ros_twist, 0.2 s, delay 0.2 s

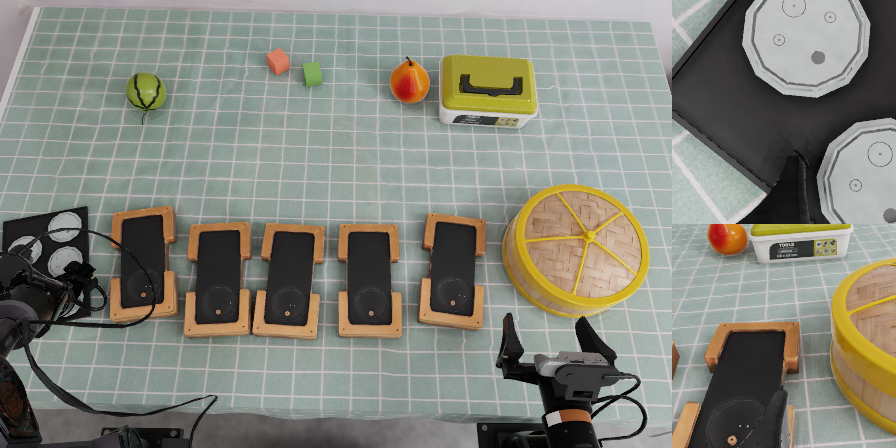R 175 -311 137, 95 -4 -30, -5 -100 -3, 100. L 252 453 21, 28 33 -90, 76 -65 0, 73. Camera 9 -4 872, 40 -1 -91, -1 -100 1

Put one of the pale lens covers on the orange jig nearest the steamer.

right_twist: {linear: {x: 0.000, y: 0.000, z: 0.000}, angular: {x: 0.00, y: 0.00, z: 0.00}}
right_gripper: {position: 0.100}
left_twist: {linear: {x: -0.003, y: 0.003, z: 0.000}, angular: {x: 0.05, y: -0.03, z: 0.02}}
left_gripper: {position: 0.040}
